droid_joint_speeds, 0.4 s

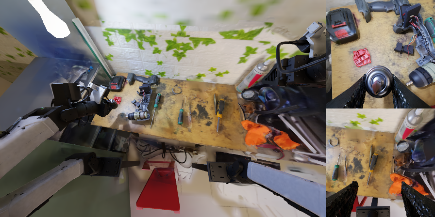R joints -14 78 97 -84 -5 -11, 275 -359 296, 44 0 -90, -3 -100 -1, 71. L joints 5 62 33 -23 19 22, 288 281 99, 61 -27 -75, -40 -92 1, 39. Camera 34 -15 561, 45 5 -89, 4 -100 -3

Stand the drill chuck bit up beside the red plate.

[0.00, 0.00, 0.00, 0.00, 0.00, 0.00, 0.26, 0.41, 0.21, -0.15, 0.20, 0.24, 0.37, 1.00]
